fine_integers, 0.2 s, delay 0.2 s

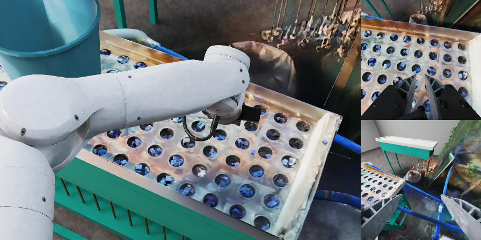R 554 -292 240, 78 22 -59, 29 -96 2, 82. L 593 136 83, 38 4 -92, 5 -100 -2, 18. Camera 3 2 865, 57 23 -79, 36 -93 -2
55413,-29174,23957,-26710,-4071,-13714,8187,59300,13563,8291,-30488,-676,-6117,1765

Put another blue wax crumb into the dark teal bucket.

55413,-29174,23957,-26710,-4071,-13714,8187,58804,9192,5314,-30760,-17,-5659,1799
